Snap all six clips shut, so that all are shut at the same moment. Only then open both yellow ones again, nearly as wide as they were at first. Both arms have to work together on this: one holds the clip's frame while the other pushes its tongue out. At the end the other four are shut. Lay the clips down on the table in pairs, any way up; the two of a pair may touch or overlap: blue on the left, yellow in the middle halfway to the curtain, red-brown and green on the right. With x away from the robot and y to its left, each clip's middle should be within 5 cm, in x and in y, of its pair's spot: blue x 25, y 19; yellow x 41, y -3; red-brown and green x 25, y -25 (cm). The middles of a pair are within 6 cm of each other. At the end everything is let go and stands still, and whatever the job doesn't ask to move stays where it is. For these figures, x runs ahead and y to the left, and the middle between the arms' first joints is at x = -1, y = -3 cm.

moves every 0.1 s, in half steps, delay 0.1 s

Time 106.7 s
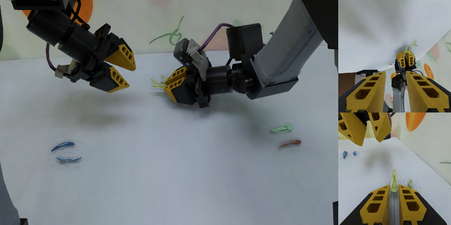C549 R497625377408534520520496598013 L480610368572570500523477595035

R519544490487508491490 L504484500
R519544490485510492490 L502486502
R517540492487508491490 L502488502
R514528496491508493514 L500490502
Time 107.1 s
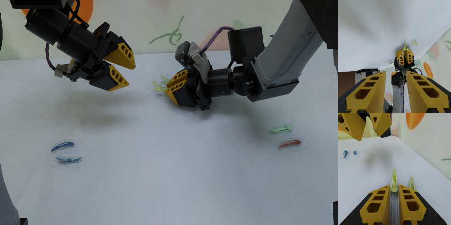C549 R499628375409536519520500598013 L481609367573569499523477595035

R508516503495506494511 L500492502
R504510502498506496509 L500492502
R502508500 L500496502
R502506500
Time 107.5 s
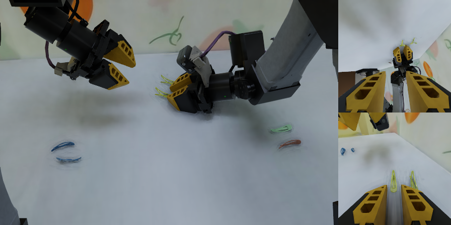C549 R500630375410538521523501597023 L481608367573569500523476594035

hold
R512486497
R524472495
R537454490500500500516
R545440487500498500516
